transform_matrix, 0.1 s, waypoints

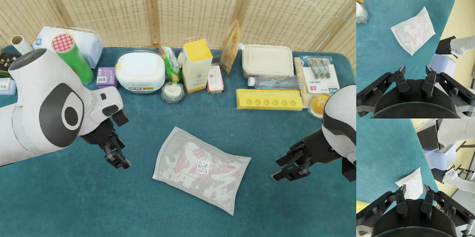R 408 -253 197, -31 47 -82, -74 42 52, 53. L 404 162 204, -27 -36 -89, -79 -45 42, 60. Camera 272 10 866, 35 2 -94, 9 -100 1
right matrix: -0.594 -0.743 -0.310 0.408 -0.773 0.420 0.475 -0.253 -0.222 0.521 -0.824 0.197; gripper: 0.053
left matrix: 0.556 -0.786 -0.270 0.404 -0.815 -0.452 -0.363 0.162 0.163 0.422 -0.892 0.204; gripper: 0.060

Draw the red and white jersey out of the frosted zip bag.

right matrix: -0.624 -0.710 -0.325 0.414 -0.750 0.428 0.504 -0.255 -0.219 0.559 -0.800 0.182
left matrix: 0.586 -0.758 -0.287 0.412 -0.794 -0.464 -0.394 0.151 0.165 0.459 -0.873 0.191
